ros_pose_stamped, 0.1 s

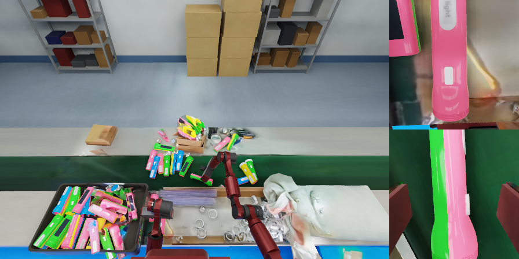R 666 -114 58, 13 29 -95, 90 -43 0, 58. L 374 145 103, 18 -1 -98, -5 -100 1, 92. Camera -55 -43 1267, 69 -1 -72, -1 -100 0
right_pose: {position: {x: 0.6662, y: -0.1138, z: 0.0579}, orientation: {x: -0.834, y: -0.528, z: -0.134, w: 0.086}}
right_gripper: {position: 0.0575}
left_pose: {position: {x: 0.3740, y: 0.1450, z: 0.1025}, orientation: {x: 0.996, y: -0.024, z: 0.089, w: 0.005}}
left_gripper: {position: 0.0918}

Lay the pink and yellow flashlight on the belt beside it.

right_pose: {position: {x: 0.6652, y: -0.1140, z: 0.0558}, orientation: {x: -0.834, y: -0.528, z: -0.133, w: 0.087}}
right_gripper: {position: 0.0579}
left_pose: {position: {x: 0.3598, y: 0.1409, z: 0.0933}, orientation: {x: 0.998, y: -0.033, z: 0.057, w: 0.000}}
left_gripper: {position: 0.0916}
